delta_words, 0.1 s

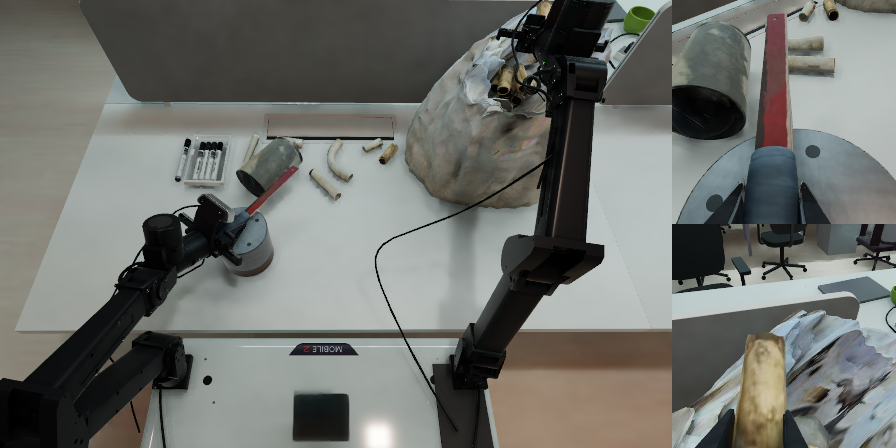R 379 439 673, 21 28 94, 98 1 -22, 23. L -204 747 438, 54 42 73, 79 4 -61, 26. Camera 879, 1 86 51, 100 -1 0

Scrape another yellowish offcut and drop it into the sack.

R right 16 down 4 away 9 ccw 1 tipright 1 close 23 L right 4 down 10 near 8 tipnear 3 cw 1 close 26
